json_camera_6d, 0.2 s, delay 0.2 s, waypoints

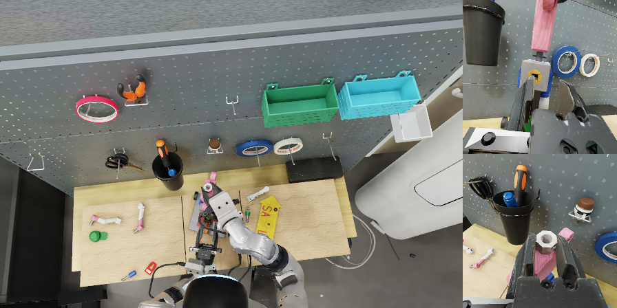R -63 89 947, -51 -68 53, 86 -48 20, 22. L -65 208 1042, 14 -99 1, 99 14 -3, 31. Camera 1257, 1 -36 -93
{"right": {"position": [-0.063, 0.089, 0.947], "rotation": [-0.113, -0.552, -0.826, 0.856, -0.477, 0.201], "gripper": 0.022}, "left": {"position": [-0.065, 0.208, 1.042], "rotation": [-0.031, -0.016, -0.999, 0.990, 0.137, -0.033], "gripper": 0.031}}

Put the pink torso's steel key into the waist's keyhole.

{"right": {"position": [-0.064, 0.091, 0.951], "rotation": [-0.125, -0.547, -0.828, 0.854, -0.483, 0.191], "gripper": 0.000}, "left": {"position": [-0.065, 0.209, 1.041], "rotation": [-0.036, -0.014, -0.999, 0.990, 0.137, -0.038], "gripper": 0.030}}
